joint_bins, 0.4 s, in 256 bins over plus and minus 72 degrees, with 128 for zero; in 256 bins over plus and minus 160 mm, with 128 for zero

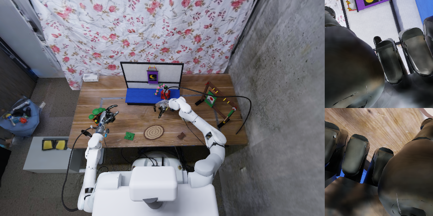R joints -7 -39 -58 -96 -18 -11 52, 552 -13 121, -37 25 -89, -90 -34 28, 68, tips -6 -133 242, -6 -214 242, 9 -149 145, 31 -152 139, 49 -153 126. L joints 81 30 -16 -113 -38 6 -12, 520 284 252, 42 -88 23, 84 28 -47, 72, tips -41 132 229, -42 217 227, -17 158 128, 3 162 122, 21 171 111. Camera -80 -21 1379, 48 -2 -88, -2 -100 1

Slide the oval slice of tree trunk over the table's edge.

127 138 117 143 127 142 128 189 128 128 128 128 128 128 128 128 128 128 128 128 128 128 128 128 128 128 128 128 128 128 197 128 128 128 128 128 128 128 128 128 128 128 128 128 128 128
